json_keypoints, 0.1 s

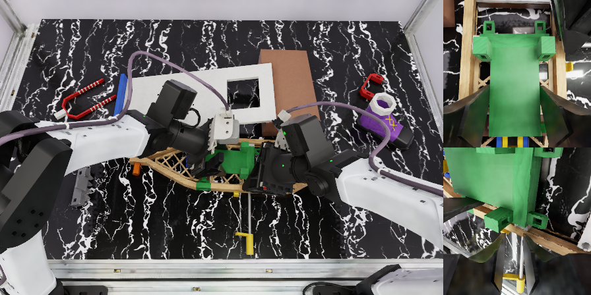R 240 -88 39, 31 53 -79, 0 -83 -56, 19. L 303 -25 35, -6 -83 -56, -100 6 3, 58. Camera -10 -11 724, 45 -1 -89, 0 -100 1
{"right": {"points": [203.5, -152.1, 134.1, 240.4, -72.1, 50.3, 240.5, -104.9, 28.3]}, "left": {"points": [310.3, 74.5, 102.2, 263.9, -22.8, 36.6, 341.8, -27.1, 34.4]}}

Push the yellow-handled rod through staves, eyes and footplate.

{"right": {"points": [192.9, -156.0, 127.2, 221.8, -77.5, 39.0, 221.0, -110.6, 18.0]}, "left": {"points": [313.5, 73.3, 102.8, 276.3, -25.2, 36.8, 341.0, -28.0, 36.2]}}
